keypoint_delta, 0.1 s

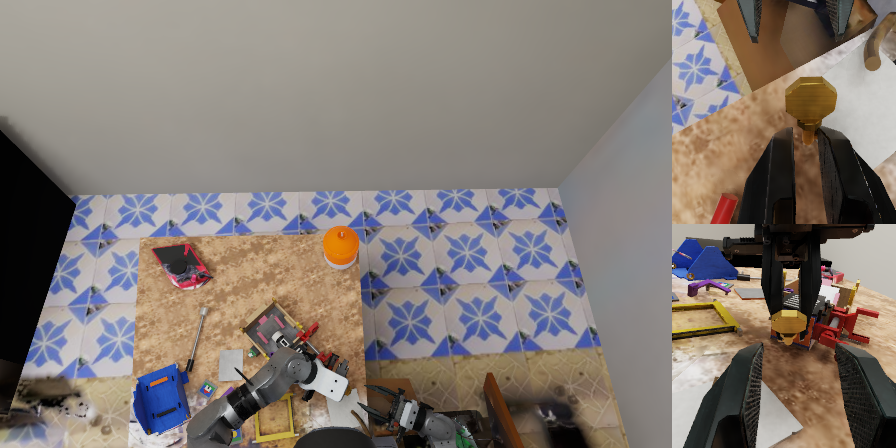R 82 1072 107, -92 -6 38, 39 -13 91, 34. L 30 1078 127, 63 76 -16, -42 16 -90, 10. Camera 1146, 1 90 44, 100 -2 0

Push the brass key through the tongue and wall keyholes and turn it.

R498501498497500495500500503 L500500500504498508496501491
